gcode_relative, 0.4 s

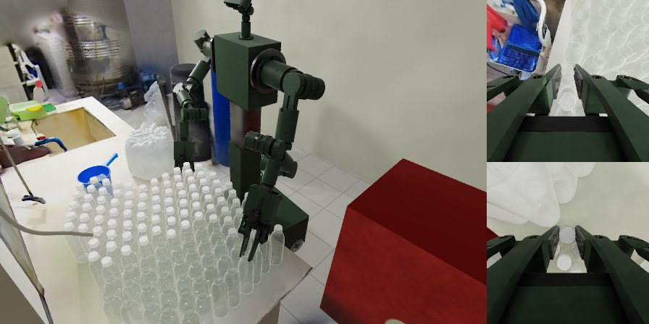R 467 75 31, 22 25 -94, 75 -66 0, 27. L 518 703 189, 45 19 -87, 40 -92 0, 21. Base. Camera 857 1192 945, -46 -69 -56, -83 55 0

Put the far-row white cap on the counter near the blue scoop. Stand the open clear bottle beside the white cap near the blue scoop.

T1 G91 G1 X-0.7 Y-5.6 Z11.5 A0.0 B0.0 C0.0 S21.5
T2 G91 G1 X-1.1 Y2.1 Z17.8 A0.0 B0.0 C0.0 S15.4
